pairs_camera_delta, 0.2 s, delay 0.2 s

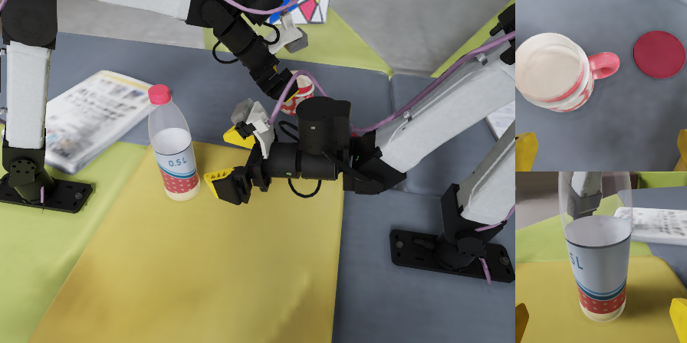R -61 -24 569, -95 -6 31, 25 -72 65, 94. L 50 -197 740, 58 35 74, 38 69 -62, 94. Camera 558, 0 -67 -74

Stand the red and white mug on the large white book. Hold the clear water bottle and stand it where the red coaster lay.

R: position x=-22 y=-1 z=+7 rotation rx=-0.1 ry=+0.1 rz=-0.1 | L: position x=+6 y=-22 z=+18 rotation rx=+0.8 ry=+0.0 rz=-3.3
